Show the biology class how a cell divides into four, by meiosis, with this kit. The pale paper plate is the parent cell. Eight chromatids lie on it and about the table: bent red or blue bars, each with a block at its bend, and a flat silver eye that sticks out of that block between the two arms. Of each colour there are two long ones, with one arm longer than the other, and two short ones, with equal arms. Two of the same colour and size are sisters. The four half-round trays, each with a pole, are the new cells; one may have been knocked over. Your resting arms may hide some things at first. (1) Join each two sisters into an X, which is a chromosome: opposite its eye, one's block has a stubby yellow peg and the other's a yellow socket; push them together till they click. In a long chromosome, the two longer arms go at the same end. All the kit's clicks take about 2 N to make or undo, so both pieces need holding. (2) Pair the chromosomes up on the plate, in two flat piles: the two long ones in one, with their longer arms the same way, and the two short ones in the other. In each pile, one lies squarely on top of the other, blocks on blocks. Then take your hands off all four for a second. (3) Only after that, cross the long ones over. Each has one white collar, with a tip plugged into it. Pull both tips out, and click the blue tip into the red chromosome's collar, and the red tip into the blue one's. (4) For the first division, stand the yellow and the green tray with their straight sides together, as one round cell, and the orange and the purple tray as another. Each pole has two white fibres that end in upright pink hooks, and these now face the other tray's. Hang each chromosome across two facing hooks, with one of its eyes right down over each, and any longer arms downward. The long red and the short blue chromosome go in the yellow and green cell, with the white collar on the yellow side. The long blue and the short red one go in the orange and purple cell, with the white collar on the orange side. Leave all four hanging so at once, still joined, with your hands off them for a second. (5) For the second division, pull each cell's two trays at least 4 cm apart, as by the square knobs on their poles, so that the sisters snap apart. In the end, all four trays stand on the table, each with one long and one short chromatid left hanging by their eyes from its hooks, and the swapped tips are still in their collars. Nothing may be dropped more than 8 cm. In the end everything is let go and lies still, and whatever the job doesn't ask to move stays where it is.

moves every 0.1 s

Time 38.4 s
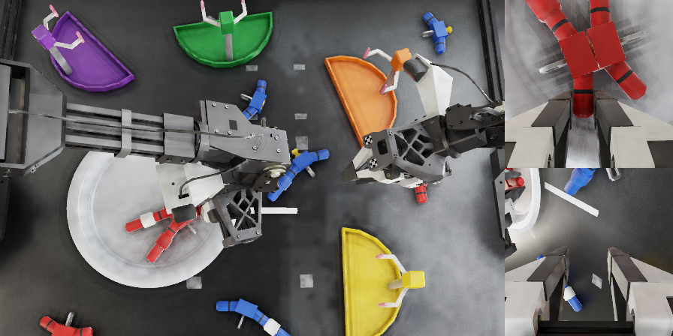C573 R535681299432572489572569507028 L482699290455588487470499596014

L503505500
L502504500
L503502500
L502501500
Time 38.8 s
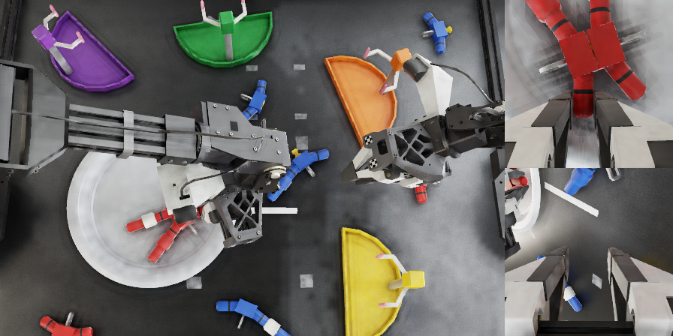C573 R535681299432572489572569507028 L482700290455588487470499596014

L502502499499499500514
L502502499499499500511
L502501500499499500509
L502499500
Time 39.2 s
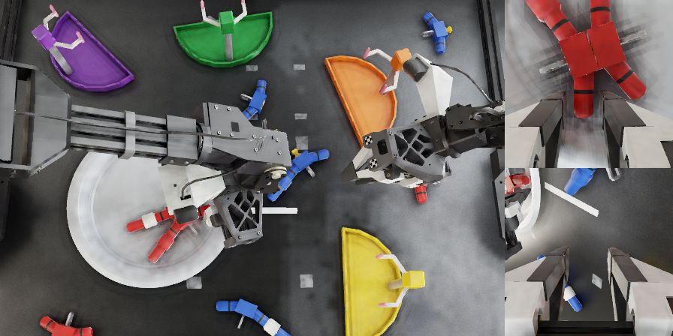C573 R535681299432572489572569507028 L482701290455588487470499595024

hold
hold
hold
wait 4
L501490501
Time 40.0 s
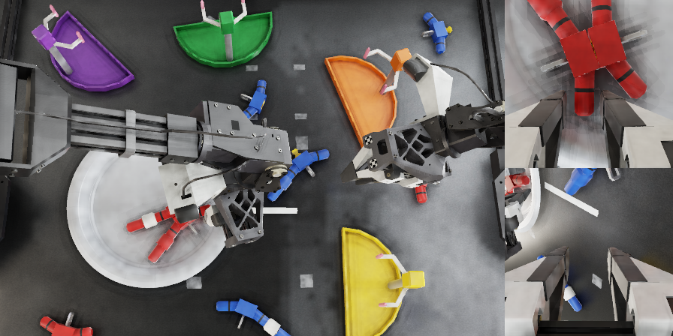C573 R535681299432572489572569507028 L483701290455588486470500595024

L502481501
L504475501499496497510
L506471501498492494510
L506474501497486491506
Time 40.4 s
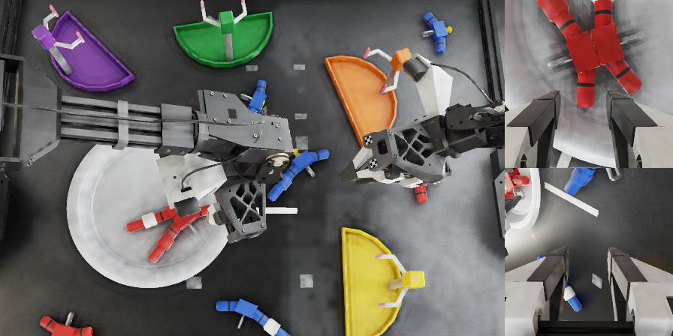C573 R535681299432572489572569507028 L484695290458589481465503593034

L503480500496482491500
L502484498495480491500
L501486497495479491500
L502486495495479491500
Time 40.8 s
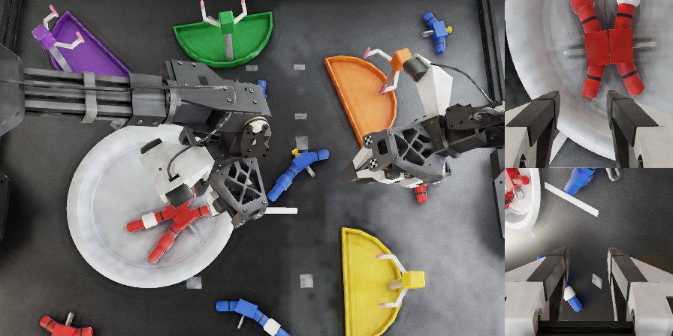C573 R535681299432572489572569507028 L485690290473591468445512582034

L502486494494478492500
L502487492494478493500
L502488492494478493500
L502490490494478494500
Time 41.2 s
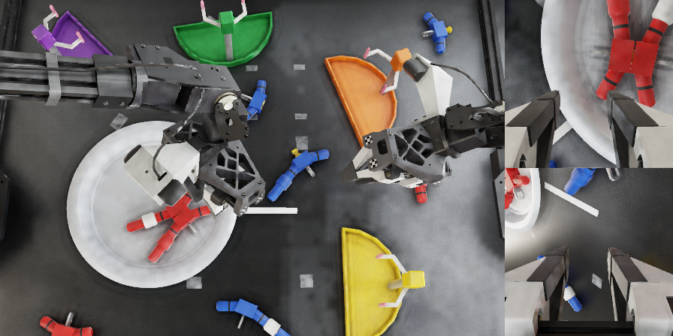C573 R535681299432572489572569507028 L486687288490589457427523565034

L502491488494477495500
L502493488494477496500
L502494488494477496500
R502497500500502498510 L501495488494477497500
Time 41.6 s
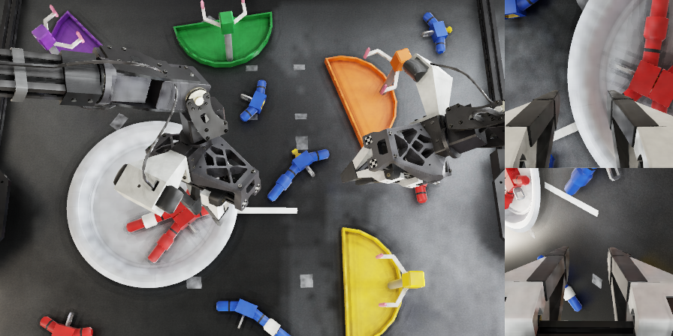C573 R535681299432572489572569506029 L487686285506586450414530542034

R504495500501504497510 L501495487493477498500
R504493501503504496506 L501497487493477499500
R503492502504503497500 L501497487493477499500
R501491502504502497500 L501498488493476500500
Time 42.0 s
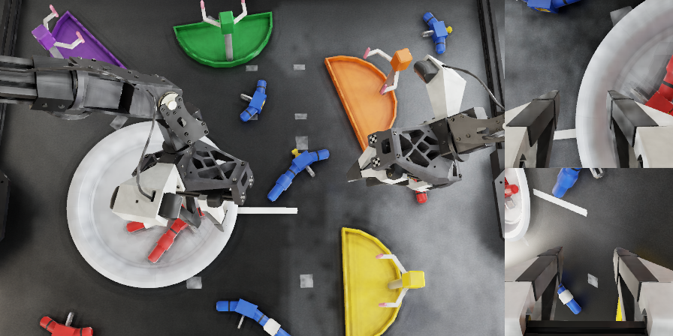C573 R538681299436577493577564500037 L488685282522582447407534514034

R499490503504502498500 L501497486493477500500
R499489503505502498500 L501497484494477500500
R499489503505502498500 L500498482494478501500
R498488504505502497500 L500499483493478501500
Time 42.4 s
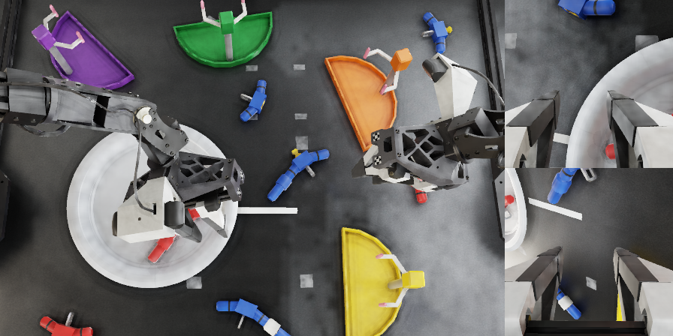C573 R540679300440580499580560497037 L489684278537578449407535486034

R499487504505502496500 L500499483493478502500
R494488505505504496500 L500500484493477502500
R490491505505505495500 L499500483493478502500
R485496504505506493500 L500501483493478503500
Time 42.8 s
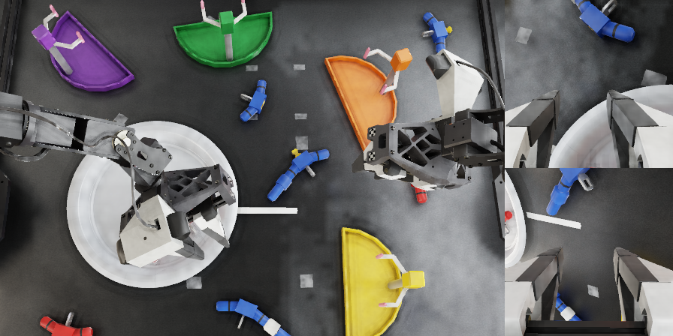C573 R539677301447585506584553492037 L490684274549574454414531459034

R482500503505507491500 L499502484494478503500
R479504503506510489500 L499502483494478503500
R476505503507512488500 L499502483494478504500
R475507503507512487500 L499503484493477504500
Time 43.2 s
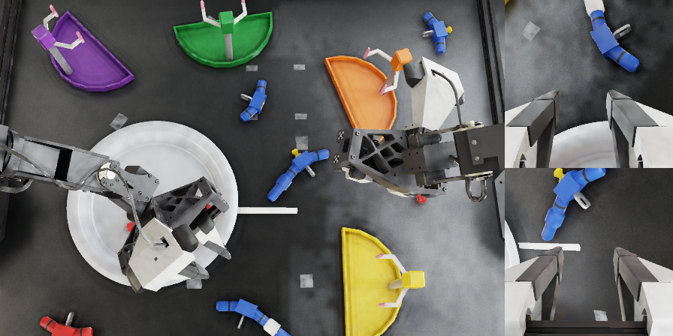C573 R534680302463591518590540482037 L490684269557573463427524436034

R475507503507513486500 L498504484493478504500
R476507503506514486500 L497506485493478505500
R476507502506515487500 L498507486494478506500
R476507501506515487500 L497509487495478506500
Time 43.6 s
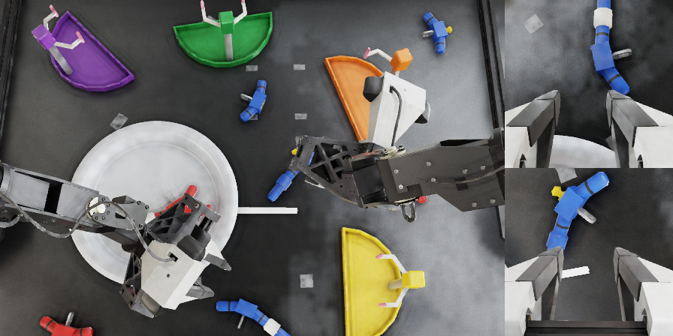C573 R527684303484594529591525468037 L491685264563573473446515417034

R477507502506516486500 L497510487495478506500
R477507501506516486500 L498512488495478507500
R478507501505516487500 L499513488495479507500
R484502500503510492500 L500510492497486504500
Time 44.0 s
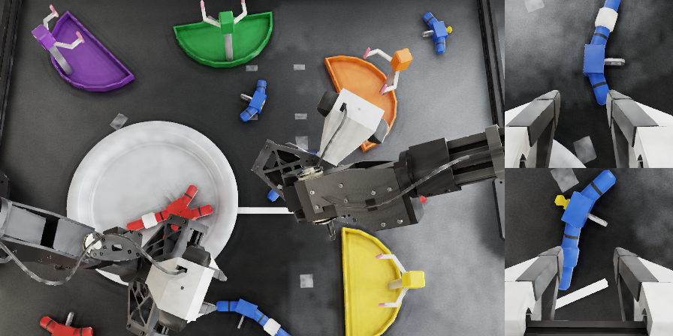C573 R521689303508593536588511453037 L490688260563576484469506405034

R486501501503509494500 L500509493498488503500
R485499501503510495500 L500508494499489503500
R486499501503510494500 L500508493500490503500
R489498500503507496500 L499507493500493503500
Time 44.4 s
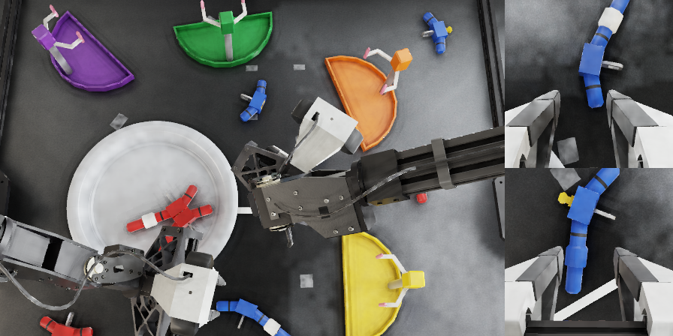C573 R517691303520590538583504445037 L490690259562578490482502402034

R489497501503506497500 L499507495499492502500
R489497501503507497500 L499507495499491503500
R489496501503507497500 L500507495500491503500
R490496502503507497500 L499508494500492503500
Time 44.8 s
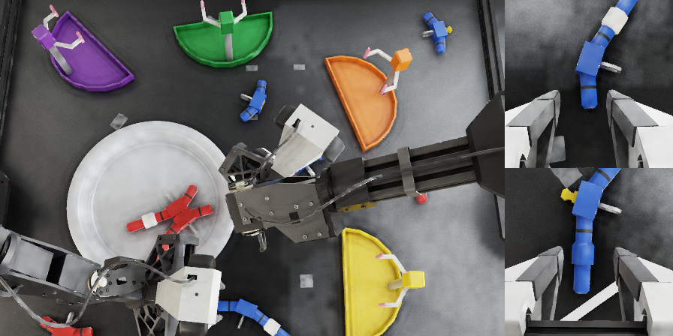C573 R515693303529587539580500440037 L490691258561579495493500400034

R491495502502506498500 L499508496500493503500
R493494501501504500500 L499506497500496502500
R494492501501503502500 L499504498
R495492502501502503500 L498503498
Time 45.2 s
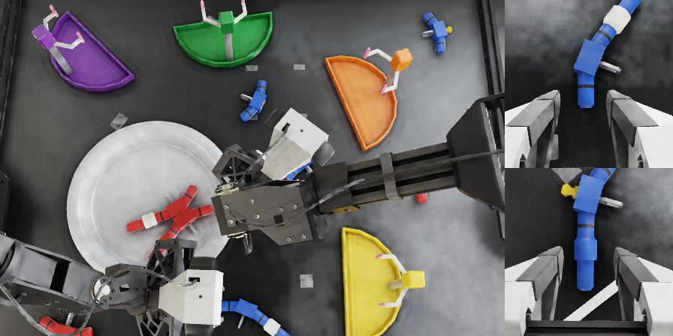C573 R514694302533586539578498438037 L490692257560580498498499400034

R495492502501502503500 L499501498
R496492503501502503500 L499502498
R496492502501501503500 L499502498
R497493502
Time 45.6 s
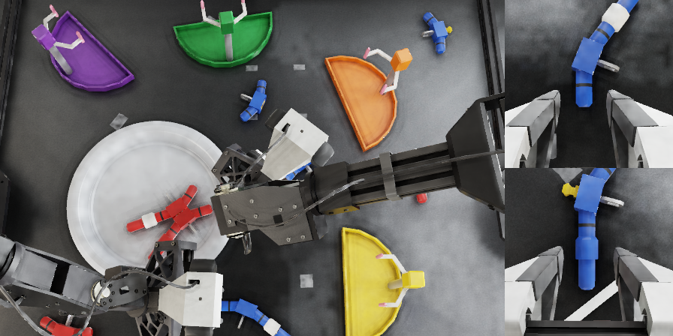C573 R513693302533586539578499437037 L490693257559580498498499400034

R497493502
R497493502
R497494501
R499496501
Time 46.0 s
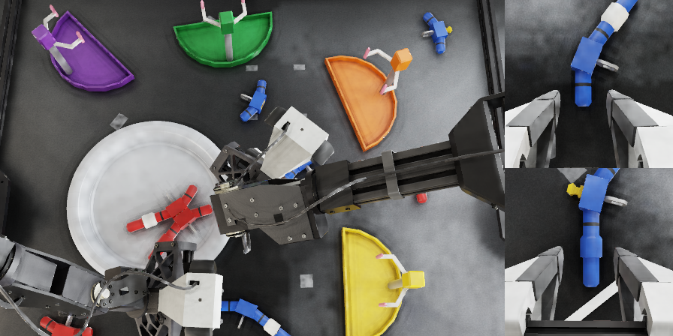C573 R513692303531587539578500437037 L490693257559580498498499400034

R500498501
hold
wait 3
R502507500 L501508500
R504512501 L503514500
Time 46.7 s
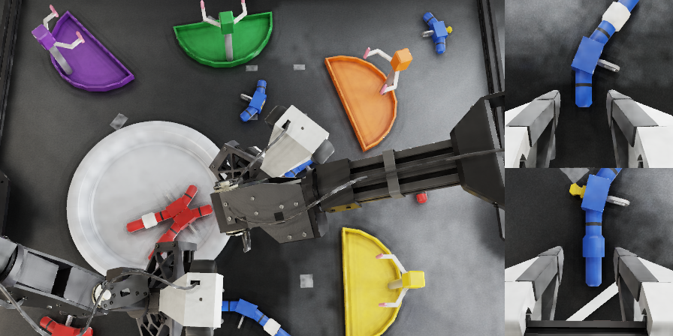C573 R512692303530587539577501437037 L490694257559580498498499400034

R505514500 L504513500
R506515501 L503511500
R505515501 L503509501
R506517502 L503509501
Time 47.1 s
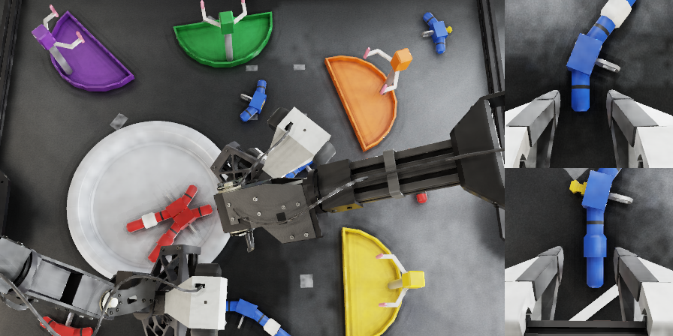C573 R512694303529588539577503437037 L491699256559580498498499400034

R506518501500500497500 L503508502
R507519502500500496500 L503507502
R507516501500500497500 L502504502
R507516501500500497500 L502504503
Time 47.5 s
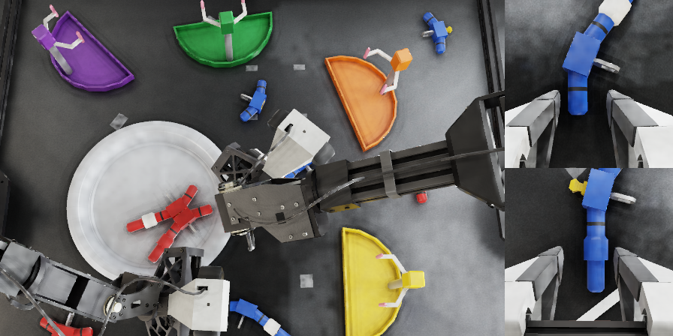C573 R512697304528588539577503437037 L492701256560580498497499400034

R507516501500499496500 L502504504
R507514501501499496495 L501503503500499500494
R507512501501500497495 L502501504500498500494
R507511500500500497500 L502500505
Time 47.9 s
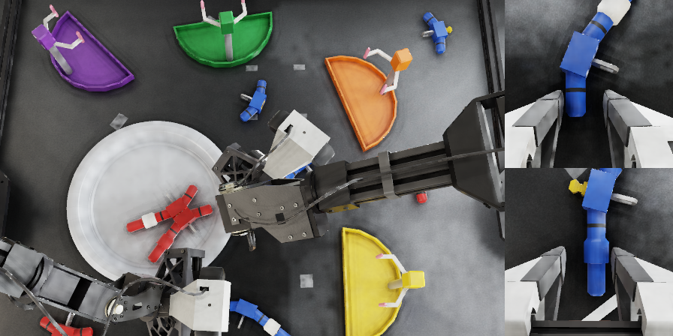C573 R512698304529588539577503437033 L492702255560580497497499400029

R507511500500500497500 L501500504
R506510499500500497500 L501500504
R506510500500500496500 L501500504
R505508499500500497491 L501500503500500500491
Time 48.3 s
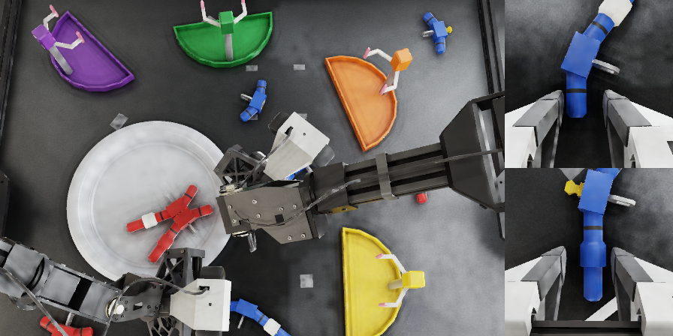C573 R513699304530587539577502437031 L492702256560580498498499400027

R503505499500500498491 L500500503500500500491
R502502499500500499495 L500500503500499500495
R502501499
hold
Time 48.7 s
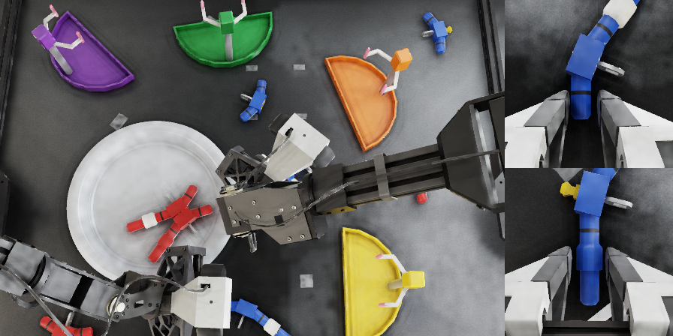C573 R514700304531587539577501437024 L492702256560580498498499400020

hold
R500500499500500500475 L499501500500500500480
R499500500500499500475 L500500500500500500480
R500500500500499500482 L499500500501501500487
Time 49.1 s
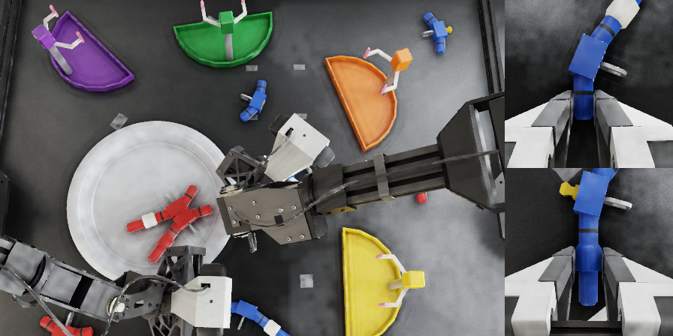C573 R514700304532586539577501437018 L493702256560580498498499400014

R500500499500500500482 L498501500500500501487
R500500499500500500482 L499500500500500500487
hold
hold
